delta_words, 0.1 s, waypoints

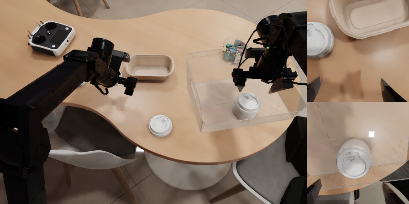R 286 570 423, 0 100 4, 100 0 -8, 87. L -149 633 505, 19 90 39, 92 -3 -38, 87. Camera 699, -4 83 56, 100 5 0

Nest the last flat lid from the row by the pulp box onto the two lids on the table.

R right 0 tipaway 0 open 1 L left 30 up 3 away 36 tipaway 5 cw 5 tipright 1 open 1
